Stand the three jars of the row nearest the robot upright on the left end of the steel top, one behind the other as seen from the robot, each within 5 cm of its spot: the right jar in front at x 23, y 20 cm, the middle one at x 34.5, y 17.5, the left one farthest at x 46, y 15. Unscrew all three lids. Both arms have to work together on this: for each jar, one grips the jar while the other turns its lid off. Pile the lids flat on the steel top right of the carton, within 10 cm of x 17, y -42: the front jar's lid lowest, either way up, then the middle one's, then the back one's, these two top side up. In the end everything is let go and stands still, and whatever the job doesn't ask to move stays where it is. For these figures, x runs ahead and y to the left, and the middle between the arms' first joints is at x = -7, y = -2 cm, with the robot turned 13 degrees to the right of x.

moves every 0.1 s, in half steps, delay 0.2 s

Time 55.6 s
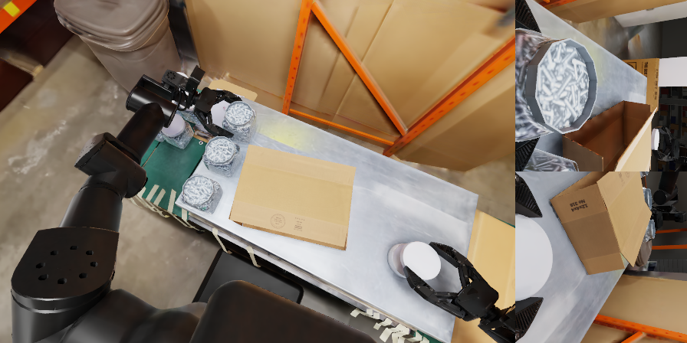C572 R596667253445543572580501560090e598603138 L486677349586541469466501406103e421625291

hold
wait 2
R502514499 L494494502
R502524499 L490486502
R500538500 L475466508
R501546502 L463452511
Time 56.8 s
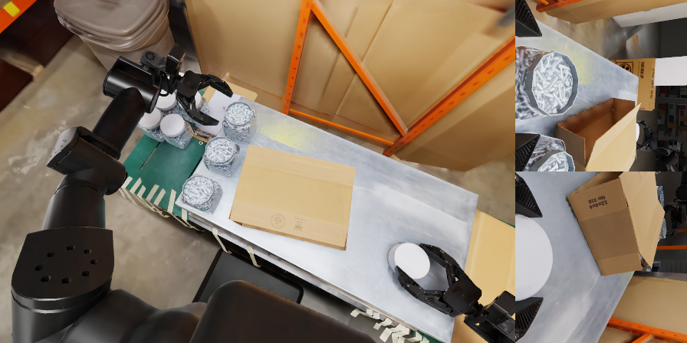C572 R596678253445543572580501560090e599608142 L474657353587540470468501405103e408618290

R500504500500500500513 L469472487500494504500e446468480
R500502500500500500512 L487488490e472478490
R500498500500500500507 L489502494
L499506498
L500504500
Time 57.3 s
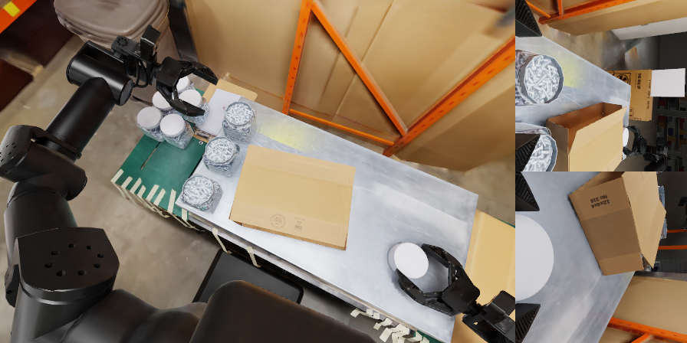C572 R596679253445543572580500561101e599609142 L468648352588541475472501404103e395612285

R502486499
R505476496
R511458485
R514442477e488474471
R526422463e475476456
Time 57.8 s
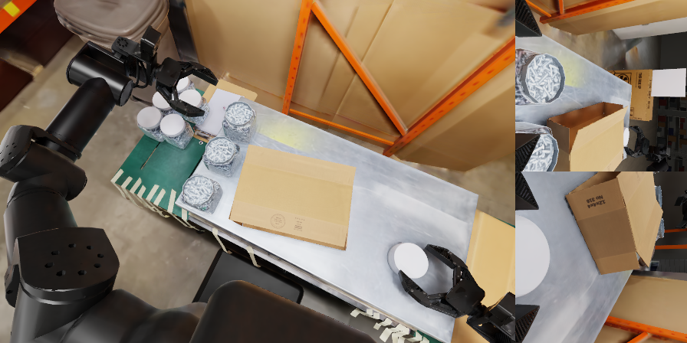C572 R597673252445543572580501560102e598606139 L468649352588541475472501404103e395612285

R536408452
R542406450 Le497490503
R542408450 Le497488503
R532430463 L496498502
R521454478
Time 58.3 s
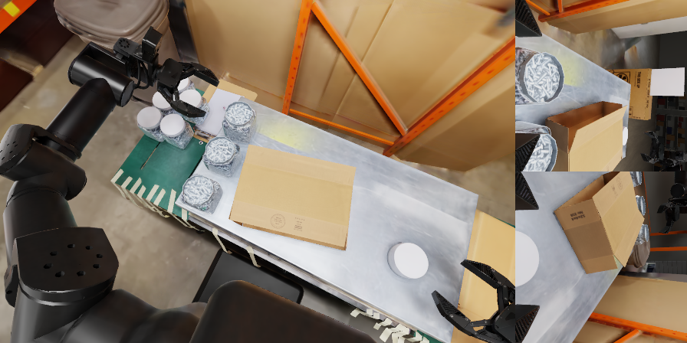C572 R605651241444543571579501561102e593601131 L468649351588541475472500404103e395612285

R509480490
R503494497e495508498
Re496510500
hold
hold
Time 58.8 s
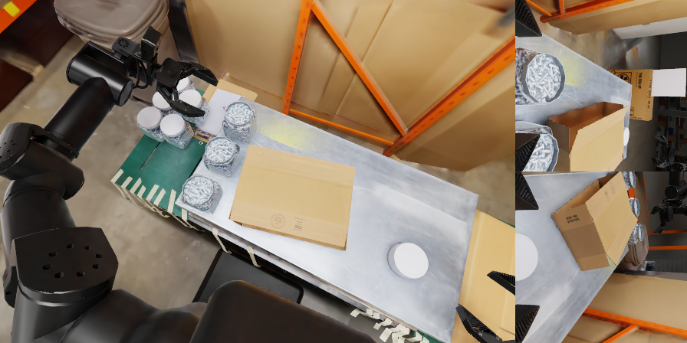C572 R608646238445543572580500560102e590600128 L468649352588541475472500404103e395611285

hold
hold
hold
hold
hold
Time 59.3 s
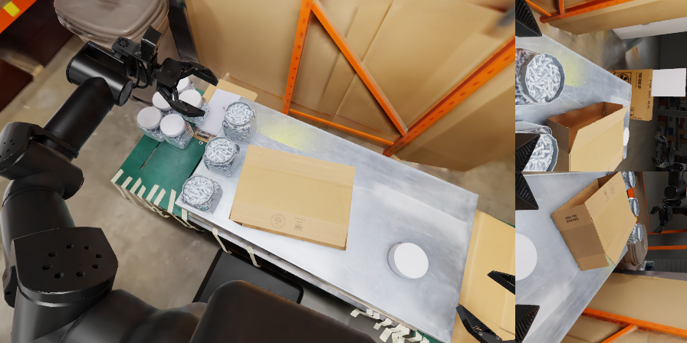C572 R608646238445543572580500561102e590600128 L468649352588541475472501404103e395611285

hold
hold
hold
hold
hold
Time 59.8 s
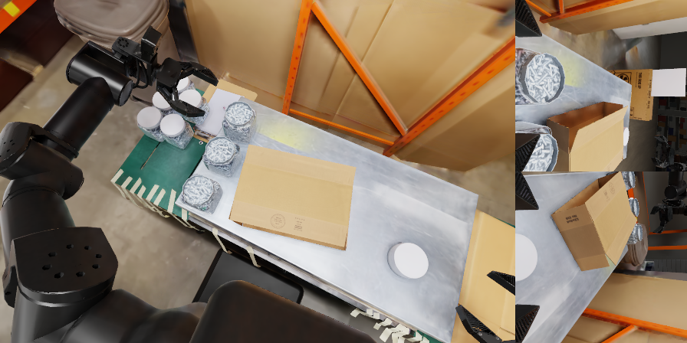C572 R608646238445543572580501561102e590600128 L468649352588541475472501404103e395611285

hold
hold
hold
hold
hold
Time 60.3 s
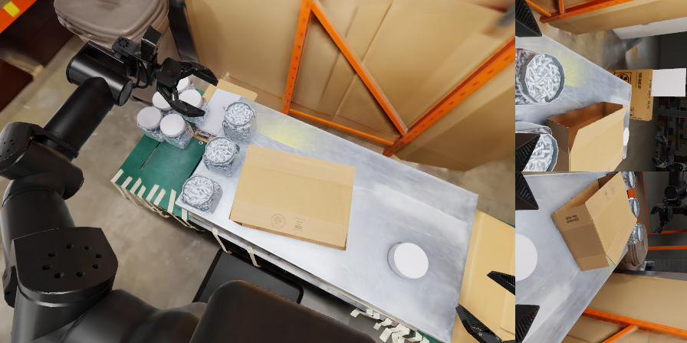C572 R608646238445543572580501561102e590600128 L468649352588541475472501404103e395611285

done
